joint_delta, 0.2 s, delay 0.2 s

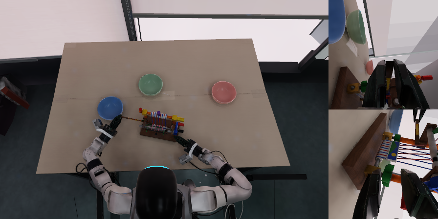R joints -23 -63 45 -10 -51 -12 -20, 273 -73 69, 58 78 -23, 1 28 96, 24. L joints -31 36 28 35 -95 65 -18, 369 196 117, 81 -57 13, -14 3 99, 10. Camera -1 -8 1077, 39 -1 -92, -1 -100 0

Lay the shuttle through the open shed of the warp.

R500500500500500500500499 L511438556438509515561490
